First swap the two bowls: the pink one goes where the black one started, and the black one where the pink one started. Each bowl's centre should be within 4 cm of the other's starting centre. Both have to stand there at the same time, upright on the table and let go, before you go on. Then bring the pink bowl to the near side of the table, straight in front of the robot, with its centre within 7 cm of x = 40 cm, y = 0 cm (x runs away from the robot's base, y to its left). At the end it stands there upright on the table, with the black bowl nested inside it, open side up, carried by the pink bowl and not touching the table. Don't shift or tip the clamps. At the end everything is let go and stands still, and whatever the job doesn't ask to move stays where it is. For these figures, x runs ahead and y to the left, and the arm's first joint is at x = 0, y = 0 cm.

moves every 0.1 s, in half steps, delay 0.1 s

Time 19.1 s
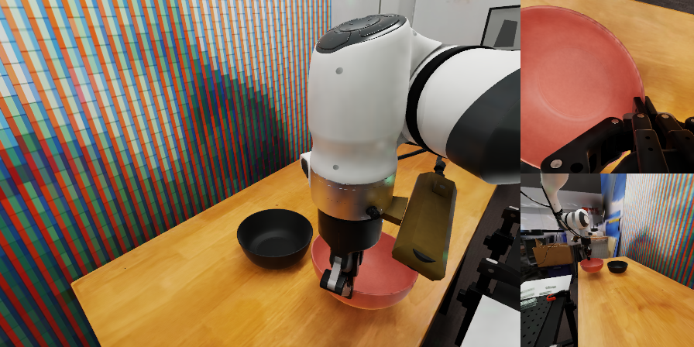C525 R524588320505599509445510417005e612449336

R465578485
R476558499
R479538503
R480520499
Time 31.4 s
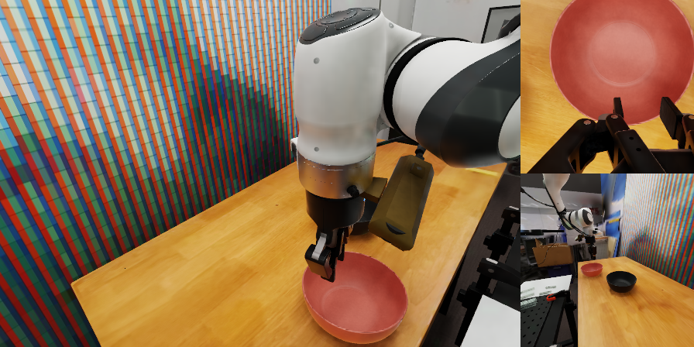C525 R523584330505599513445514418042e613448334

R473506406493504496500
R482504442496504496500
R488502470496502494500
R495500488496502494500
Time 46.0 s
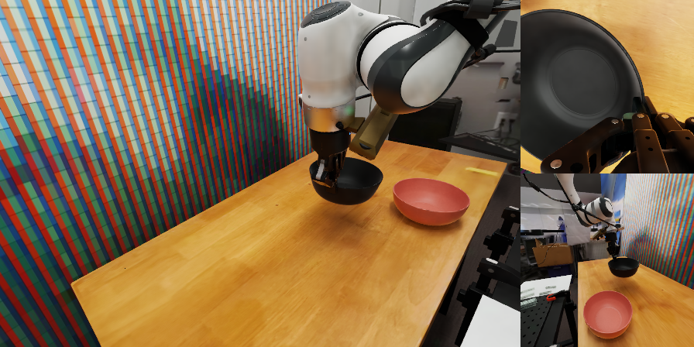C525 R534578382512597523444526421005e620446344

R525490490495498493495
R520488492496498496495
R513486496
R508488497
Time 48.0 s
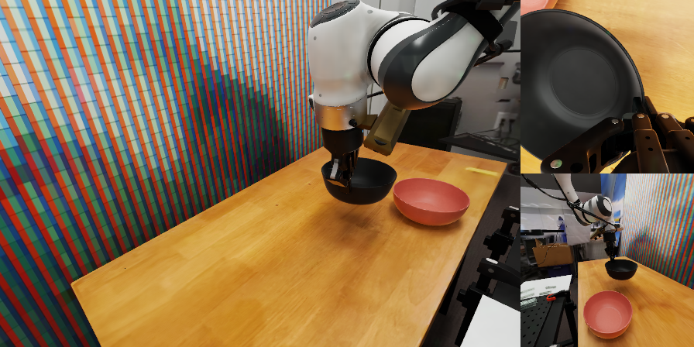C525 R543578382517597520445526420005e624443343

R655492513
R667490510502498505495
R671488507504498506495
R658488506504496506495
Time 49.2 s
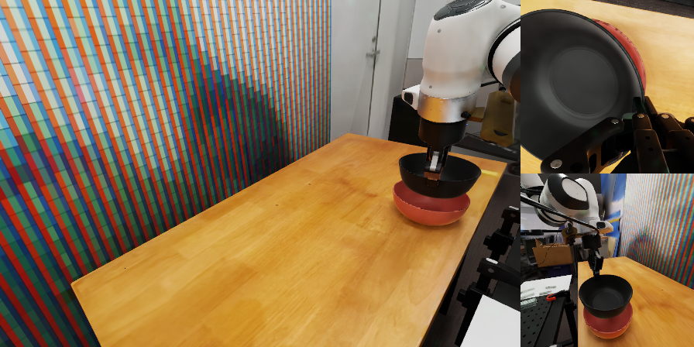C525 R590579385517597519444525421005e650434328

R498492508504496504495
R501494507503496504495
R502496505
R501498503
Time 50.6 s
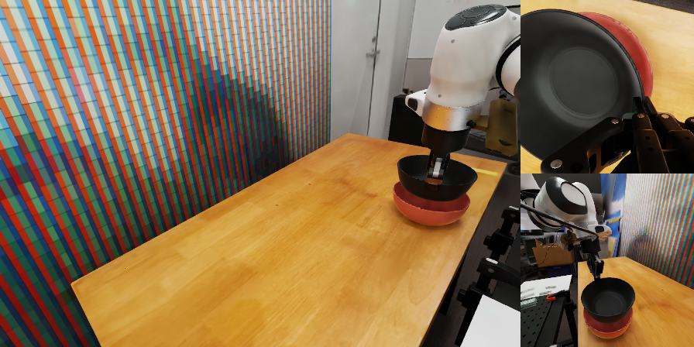C525 R591584386514596523448527419005e647434332

R487562498496506500495
R485546504497506501495
R486530506498506499495
R487522504500506500495
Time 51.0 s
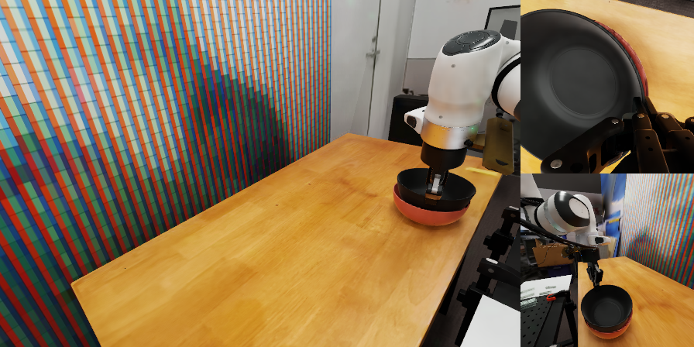C525 R591592385514597521448525419005e642436338

R488516505500506500495
R489514504
R489514504
R489514504
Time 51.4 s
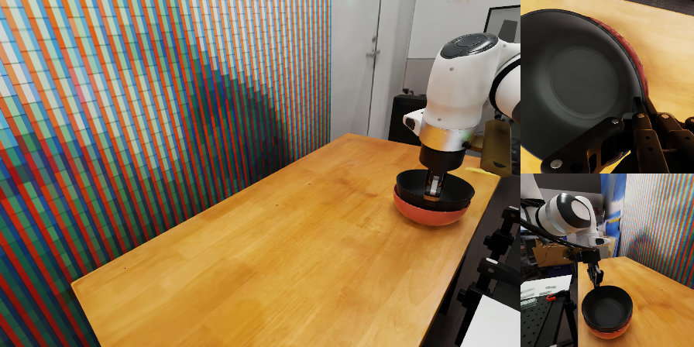C525 R591593385514597522447526419005e640437339

R490512502
R493510501
R496506500
hold
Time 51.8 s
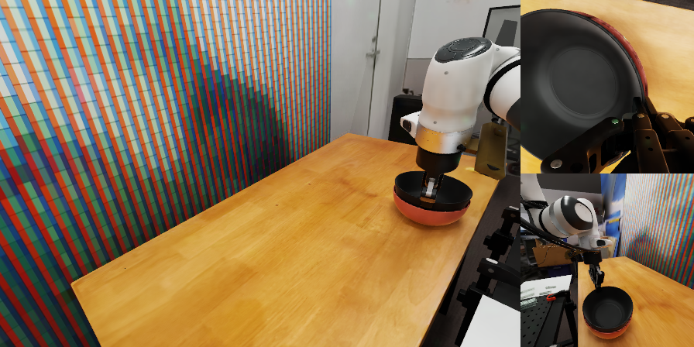C525 R590594386514597521445525420005e639437341

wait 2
R501496498
R501496498
R501496498
R501496498
R501496498
R501496498
R501496498
R501496498500500500537
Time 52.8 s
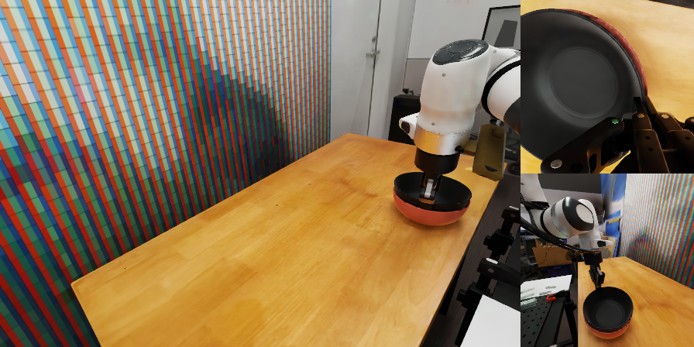C525 R590595386514597521445525420005e638438342

R501494498500500500537
R501494498500500500535
R502494496500500500526
R500474491498500499517
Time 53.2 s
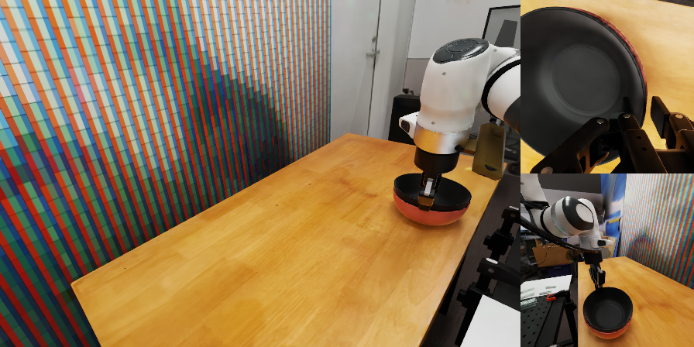C525 R589594386514597521445525420029e639437341

R498452486498500499508
R494412477
R495378470
R498370468
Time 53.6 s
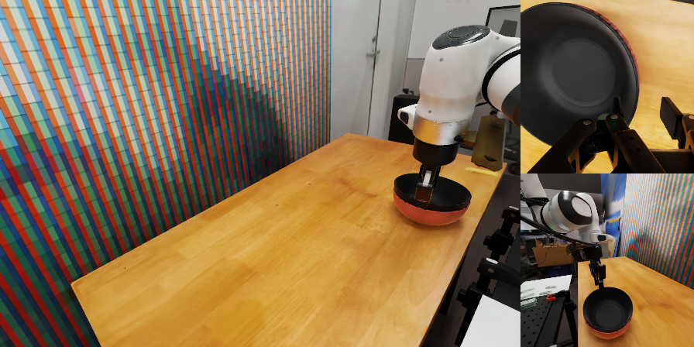C525 R587588385513597520444524421042e643436336

R503374468
R511416474
R518456482
R520486488496500494500
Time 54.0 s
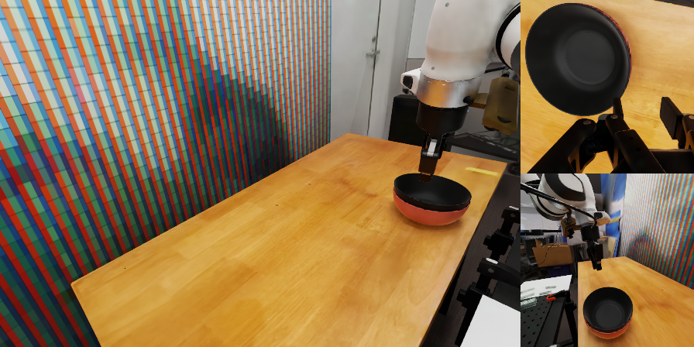C525 R584571382512597523445525421042e655433323

R518502491495500493500
R513506491495500493500
R511506492494500495500
R505504494
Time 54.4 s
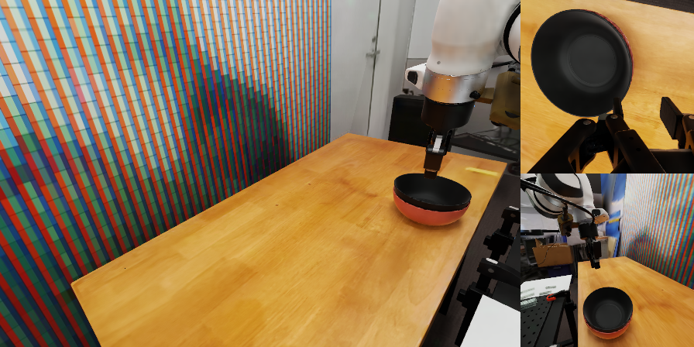C525 R586569381513597522445526421042e657433320

R502502496
hold
hold
R498500504
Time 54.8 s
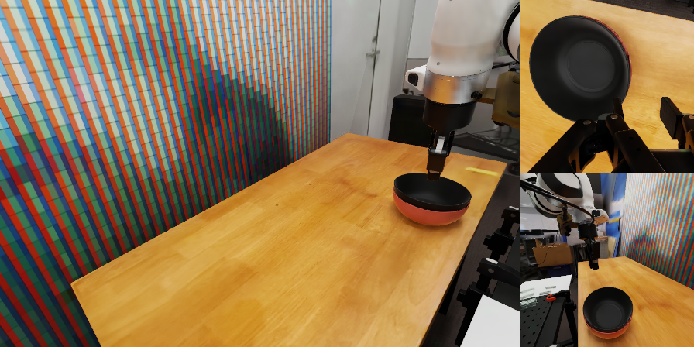C525 R587570380514597520445525420042e657433320

R497500505
R497500505
R498500504
R498500504
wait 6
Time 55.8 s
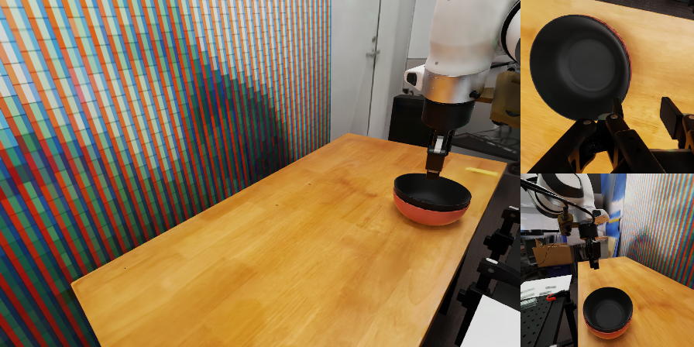C525 R586570380515597520445525420042e657433321

hold
hold
hold
hold
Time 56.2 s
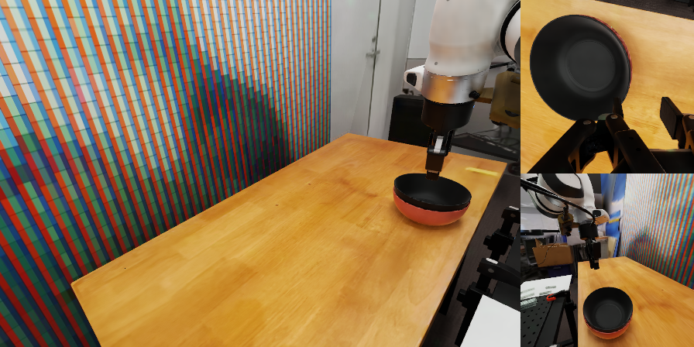C525 R586570380515597520445525420042e657433321

hold
hold
hold
hold
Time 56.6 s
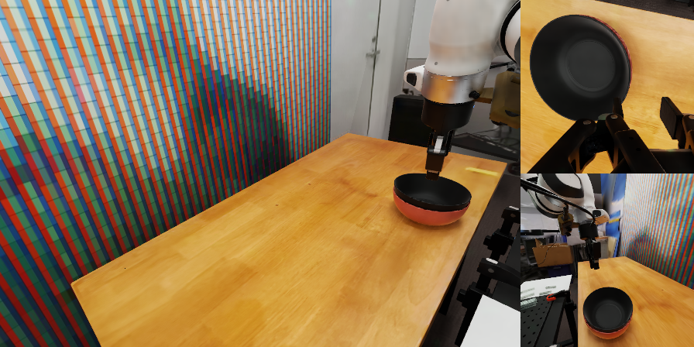C525 R586570380515597520445525420042e657433321

hold
hold
hold
hold
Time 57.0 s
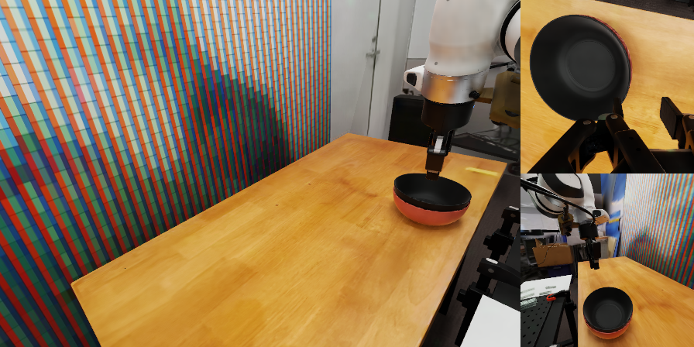C525 R586570380515597520445525420042e657433321

done
